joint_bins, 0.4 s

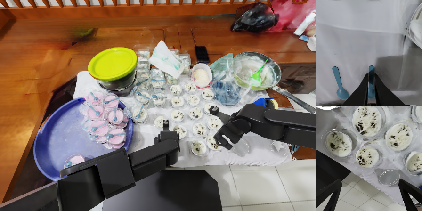R joints -42 53 90 -106 -57 -17 62, 399 -246 127, 0 0 -100, 71 -71 0, 94. L joints 16 -3 -70 76 41 66 -62, 369 -12 9, 2 0 -100, 3 -100 0, 9. Torso joints 148. Base. Camera 217 25 675, 50 0 -87, 1 -100 0

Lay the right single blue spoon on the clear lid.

128 128 128 128 128 128 128 242 135 124 117 143 122 150 102 10 128 128 128 128
